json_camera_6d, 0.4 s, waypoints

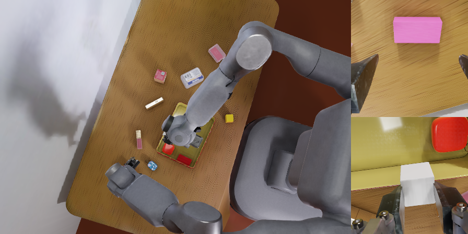R -31 66 1357, -17 7 98, -43 89 -14, 30. L -210 212 1351, -14 3 99, -71 69 -12, 78. Camera 1448, 0 -17 -99
{"right": {"position": [-0.031, 0.066, 1.357], "rotation": [0.885, 0.450, 0.121, -0.433, 0.890, -0.143], "gripper": 0.030}, "left": {"position": [-0.210, 0.212, 1.351], "rotation": [0.687, 0.723, 0.076, -0.714, 0.690, -0.116], "gripper": 0.078}}

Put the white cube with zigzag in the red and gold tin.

{"right": {"position": [-0.027, 0.072, 1.361], "rotation": [0.885, 0.451, 0.114, -0.433, 0.889, -0.151], "gripper": 0.019}, "left": {"position": [-0.210, 0.210, 1.350], "rotation": [0.687, 0.722, 0.078, -0.714, 0.691, -0.114], "gripper": 0.078}}
